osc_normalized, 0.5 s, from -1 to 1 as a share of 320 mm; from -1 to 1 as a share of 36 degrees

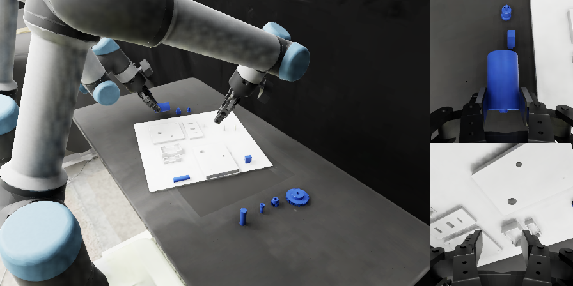R 548 -14 156, -32 38 -87, -76 -65 0, 40. L 501 337 47, 48 -16 -86, -31 -95 0, 31. Camera 19 -702 660, 49 66 -57, 81 -59 0

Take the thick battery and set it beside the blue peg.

[0.000, 0.000, 0.000, 0.000, 0.000, 0.000, 0.07, -0.001, -0.001, -0.016, 0.000, 0.000, 0.000, 1.00]
